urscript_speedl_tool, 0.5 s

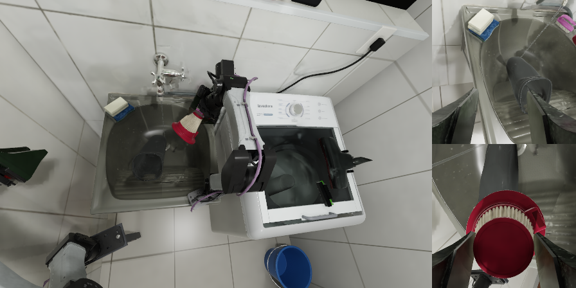R 49 583 388, -36 89 28, 87 43 -24, 59. L -358 486 164, 24 25 94, 94 -30 -16, 49. Camera 783, 20 89 42, 98 -22 0

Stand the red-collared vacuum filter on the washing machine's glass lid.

speedl(in_tool([0.042, 0.077, -0.082, -0.18, 0.29, 0.08]), a=5) # right
rq_move(153) # right
speedl(in_tool([0.017, 0.032, -0.051, 0.13, 0.03, -0.23]), a=5) # left
rq_move(107) # left
